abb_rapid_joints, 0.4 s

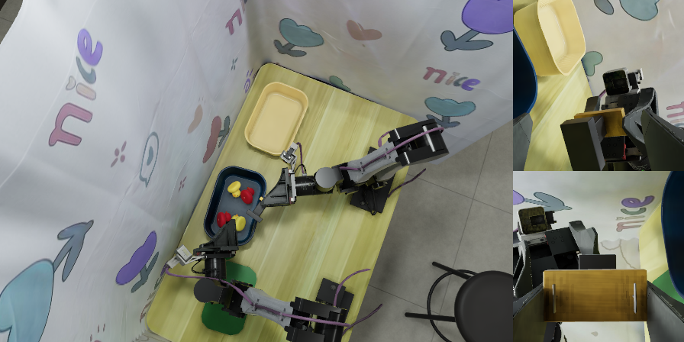R joints 38 74 13 58 12 86, 287 -4 168, 90 44 -7, -3 -10 -99, 60. L joints 8 95 45 40 72 -61, 358 104 197, 43 -90 -6, -27 -19 95, 71. Camera 234 183 1348, 9 -22 -97, -93 -38 0
T_ROB_R: MoveAbsJ [38.4,74.4,12.7,57.6,12.3,86.3], vmax, fine, tool0;
T_ROB_R: g_MoveTo 60.0;
T_ROB_L: MoveAbsJ [7.5,95.4,44.8,40.0,71.9,-61.2], vmax, fine, tool0;
T_ROB_L: g_MoveTo 71.0;

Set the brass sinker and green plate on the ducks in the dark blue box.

T_ROB_R: MoveAbsJ [39.4,73.8,14.8,57.5,19.4,90.2], vmax, fine, tool0;
T_ROB_R: g_MoveTo 18.9;
T_ROB_L: MoveAbsJ [5.5,99.6,39.0,58.6,74.9,-89.2], vmax, fine, tool0;
T_ROB_L: g_MoveTo 70.3;
